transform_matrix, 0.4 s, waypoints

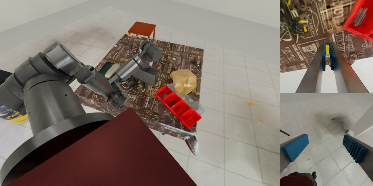R 518 -380 92, 73 -2 -68, -2 -100 0, 74. L 379 470 102, 3 -1 -100, 34 -94 2, 7. Base. Head 52 53. Camera 27 64 747, 37 48 -79, 80 -61 0
right matrix: 0.683 -0.024 0.730 0.518 -0.017 -1.000 -0.017 -0.380 0.730 -0.001 -0.683 0.092; gripper: 0.074
left matrix: 0.940 0.339 0.029 0.379 0.339 -0.941 -0.008 0.470 0.025 0.017 -1.000 0.102; gripper: 0.007
base: 0.000 0.000 0.000
head: 0.915 0.918

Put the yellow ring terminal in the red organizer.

right matrix: 0.683 -0.024 0.730 0.519 -0.018 -1.000 -0.017 -0.380 0.730 -0.001 -0.683 0.092
left matrix: 0.981 0.182 0.061 0.416 0.183 -0.983 -0.021 0.340 0.056 0.031 -0.998 0.113; gripper: 0.000
head: 0.913 0.919
